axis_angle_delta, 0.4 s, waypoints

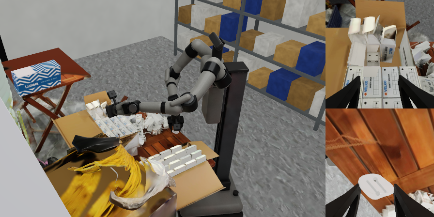R 227 69 120, -1 1 -100, 100 -4 -1, 45. L 617 98 328, 42 -76 -49, -88 -47 -1, 49. Camera 453 1586 1339, -8 -82 -56, -100 9 0

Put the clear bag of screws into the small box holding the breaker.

right position: 0.1 -0.1 0.2; rotation: -0.85 -0.38 -0.37 1.0; gripper: 4.1
left position: -3.6 5.6 1.9; rotation: 0.88 0.25 -0.39 0.2; gripper: 5.0
